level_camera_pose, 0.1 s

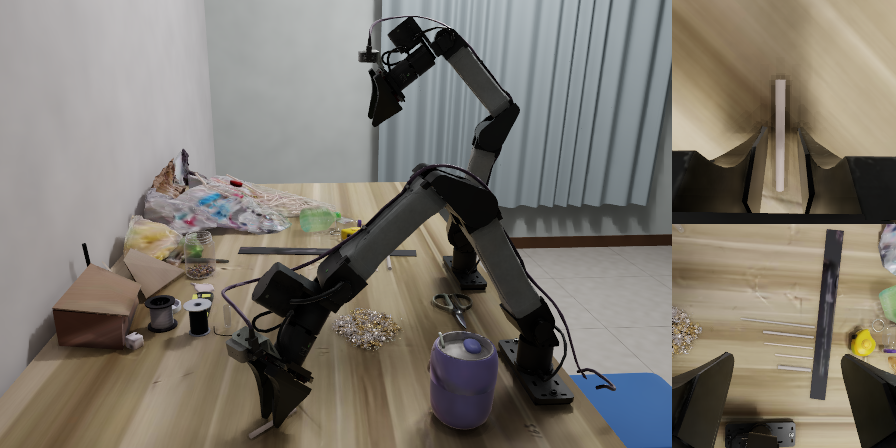R 94 173 1393, -79 62 0, -6 -7 100, 87. L -106 577 760, -47 73 -50, -72 0 69, 25. Camera 597, 0 31 95, 100 0 0
R523543598421562500494493600087 L474644440453573450428500569025

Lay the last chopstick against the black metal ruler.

L474644440453573450428500569000
